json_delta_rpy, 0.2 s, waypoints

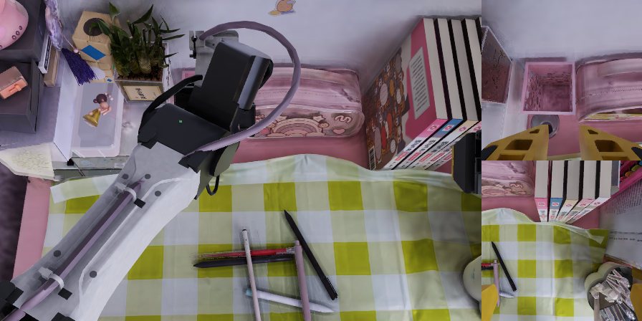R 274 -270 305, 44 3 -90, 1 -100 -3, 94. L 428 61 188, 69 2 -72, 1 -100 -3, 20. Camera 61 31 813, 39 -1 -92, -2 -100 0

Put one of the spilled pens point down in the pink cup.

{"right": {"position": {"x": 0.0, "y": 0.1, "z": 0.2}}, "left": {"position": {"x": -25.2, "y": -4.2, "z": -3.6}, "rotation": {"roll": -0.6, "pitch": 5.0, "yaw": 0.4}, "grip": 0.29}}
